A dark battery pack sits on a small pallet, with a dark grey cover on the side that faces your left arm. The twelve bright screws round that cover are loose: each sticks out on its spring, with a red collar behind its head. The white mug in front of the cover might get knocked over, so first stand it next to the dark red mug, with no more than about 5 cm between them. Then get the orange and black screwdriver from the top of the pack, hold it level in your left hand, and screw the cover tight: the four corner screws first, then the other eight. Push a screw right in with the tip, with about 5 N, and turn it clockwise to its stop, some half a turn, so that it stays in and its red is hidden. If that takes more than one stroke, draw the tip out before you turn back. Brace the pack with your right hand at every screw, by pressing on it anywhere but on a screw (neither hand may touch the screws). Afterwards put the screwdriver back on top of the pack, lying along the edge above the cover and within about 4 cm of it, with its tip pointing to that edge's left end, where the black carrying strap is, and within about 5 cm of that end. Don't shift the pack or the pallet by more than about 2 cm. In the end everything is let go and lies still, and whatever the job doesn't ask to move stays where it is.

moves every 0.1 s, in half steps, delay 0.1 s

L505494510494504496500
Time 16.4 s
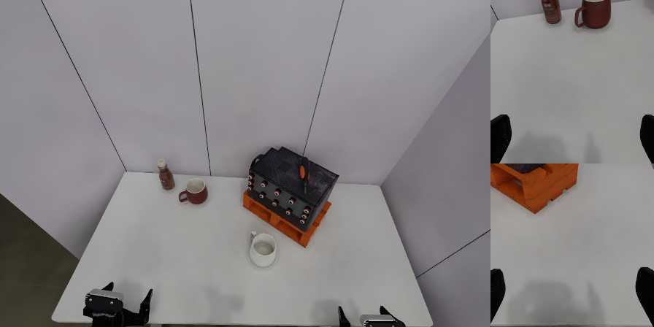C548 R582683288506553585600491498100 L429683300506552585599509488100

L507486520486508493500
L520474541475512491500
L532462558471514490500
L527466550477510491500
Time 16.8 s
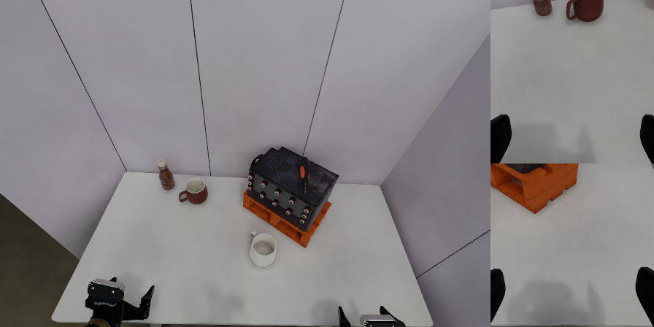C548 R582683288506553585600491498100 L431681304513563577598504481100

L537468554482508493500
L544470559482506495500
L554470565482508495500
L566474564484508497500
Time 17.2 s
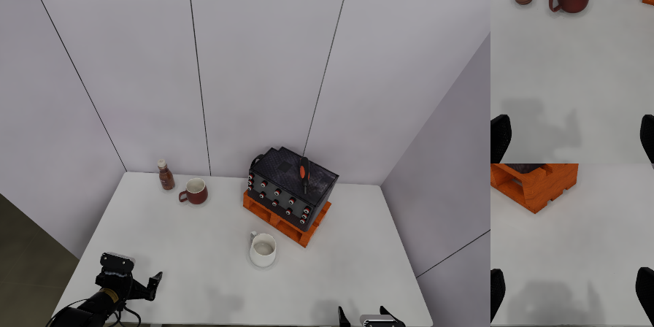C548 R582683288506553585600491498100 L438677312519572567597498474100

L570478562486506499500
L568480560488502501500
L571488554488502501500
L579490549490502501500
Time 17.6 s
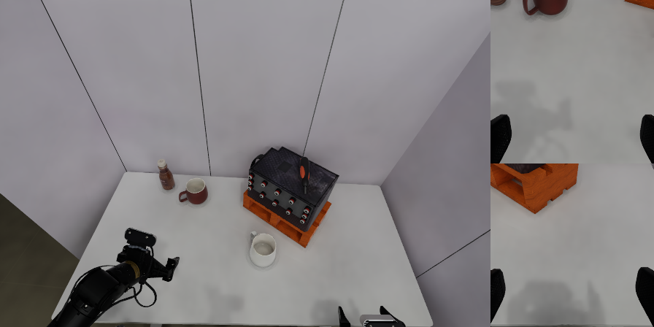C548 R582683288506553585600491498100 L450675322520579558596497471100

L579494547490502501500
L583496543492502500500
L584500539492502500500
L586502535494502502500
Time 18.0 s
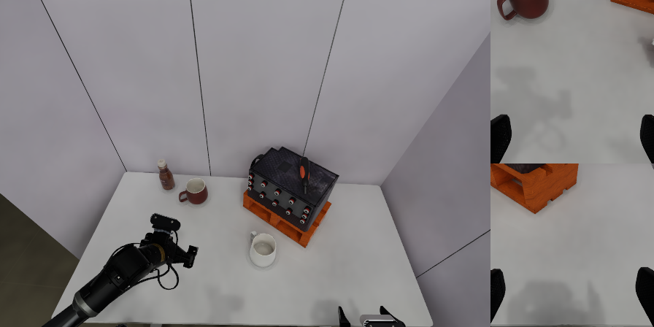C548 R582683288506553585600491498100 L461675328520582553595497470100

L588504531
L590510527496500502500
L588508525496500502500
L589510521
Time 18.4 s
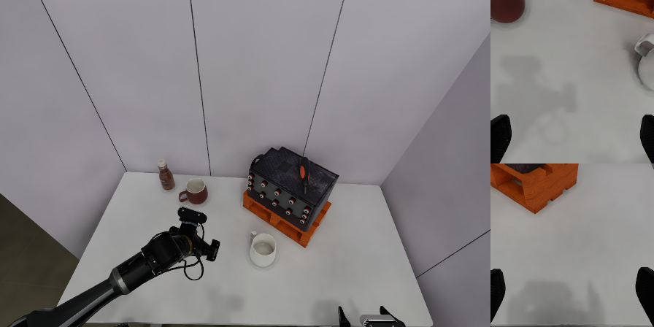C548 R582683288506553585600491498100 L477678333518585550595498468100

L589514515
L587518511498498502500
L587520507
L586522505498498502500
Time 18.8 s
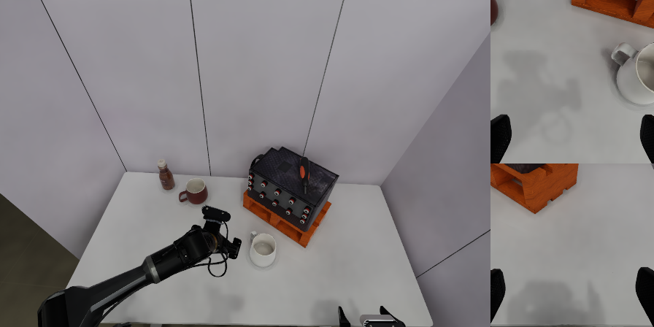C548 R582683288506553585600491498100 L490681334517586549595499468100

L584522501
L582526497
L582528493500496502500
L576526493
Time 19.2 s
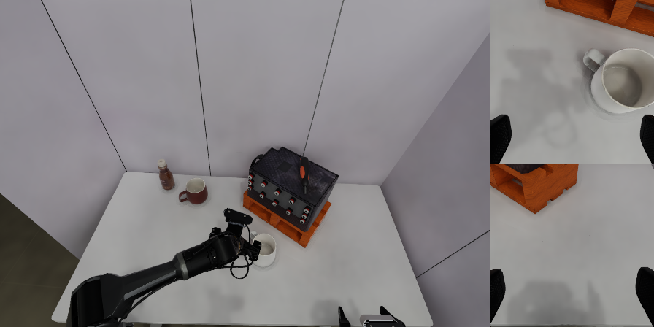C548 R582683288506553585600491498100 L504686334516586548595500468100

L554518495
L542516495
L538514494
L538514494502496502500
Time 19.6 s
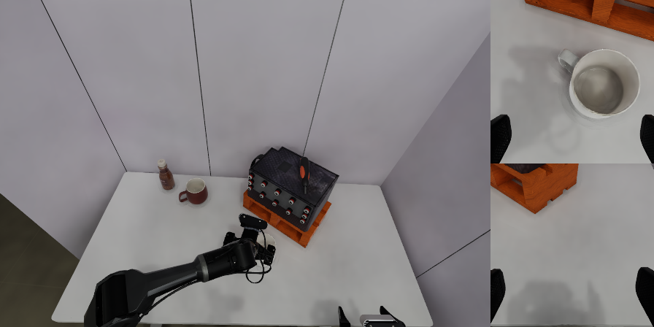C548 R582683288506553585600491498100 L512689333515586548595500469100

L532512494
L526510494
L520506497
L518506497
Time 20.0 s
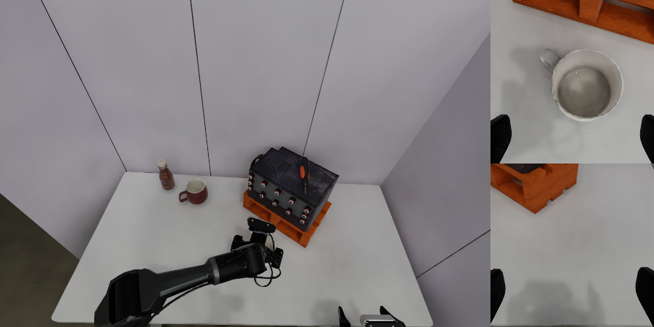C548 R582683288506553585600491498100 L517691332515586549595501469100

L518506497
L518506497
L516504497
L510502499
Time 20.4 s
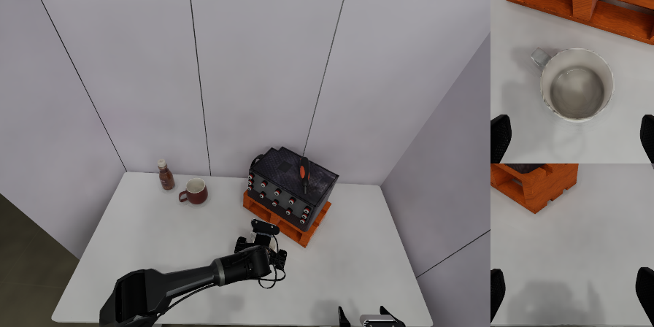C548 R582683288506553585600491498100 L520693331515586549595501470100

L506500500
hold
hold
hold
L502508508
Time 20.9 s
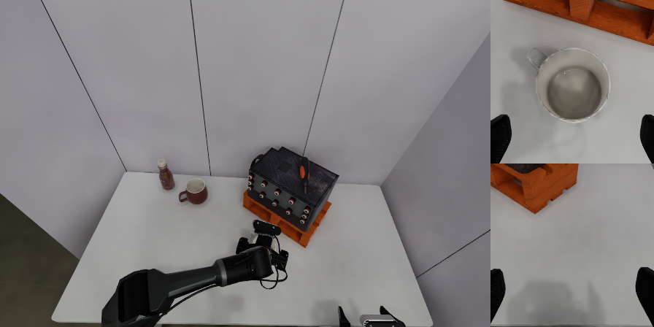C548 R582683288506553585600491498100 L520693331515586549595501470100

L503518516
L506532526
L506544536
L506550540
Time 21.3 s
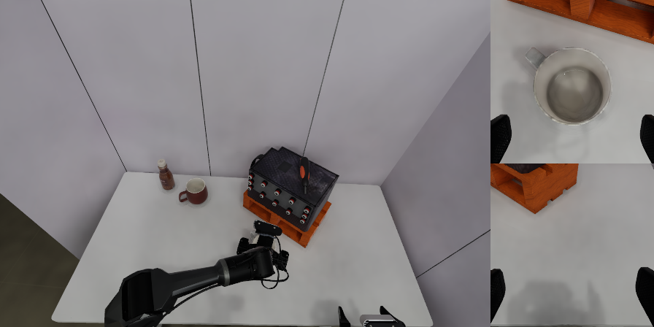C548 R582683288506553585600491498100 L521697334514586549595502470100

L506554538
L506538526
L505534522
L505530520
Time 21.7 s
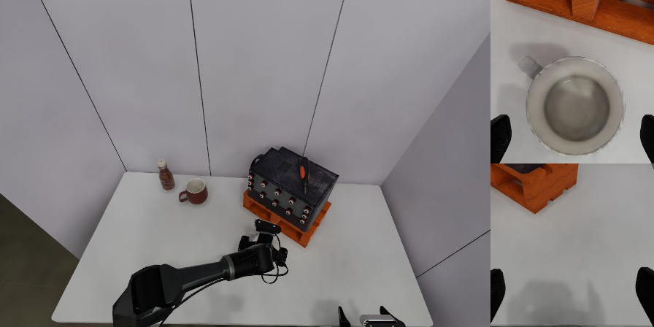C548 R582683288506553585600491498100 L522703338513586549595502470100

L505532520
L503526516
L501522514
L501520514
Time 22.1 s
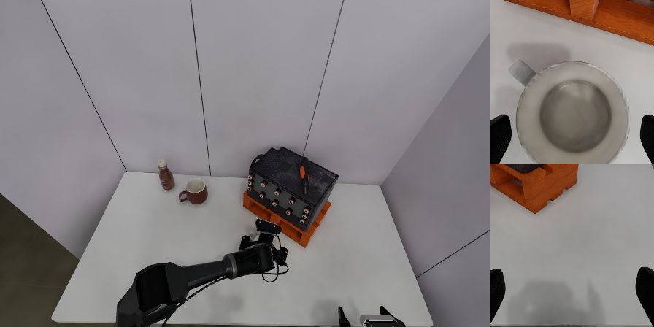C548 R582683288506553585600491498100 L523706340513586549595502470100

L501520514
L501522514
L501522514
L501522514
